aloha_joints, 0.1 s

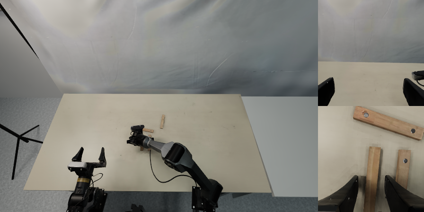R joints 56 132 -97 -20 50 62, 317 70 21, 30 -1 -95, 8 -100 4, 41. L joints -3 0 0 3 5 -4, 186 290 236, 100 -3 -2, -3 -100 1, 100. Camera -99 -50 1043, 56 1 -83, 0 -100 -1
[-0.051, 0.000, 0.005, 0.051, 0.085, -0.070, 1.00, 0.981, 2.300, -1.689, -0.357, 0.876, 1.087, 0.41]

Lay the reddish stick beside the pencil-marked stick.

[-0.051, 0.000, 0.005, 0.051, 0.085, -0.070, 1.00, 0.887, 2.219, -1.665, -0.231, 0.811, 0.569, 0.42]
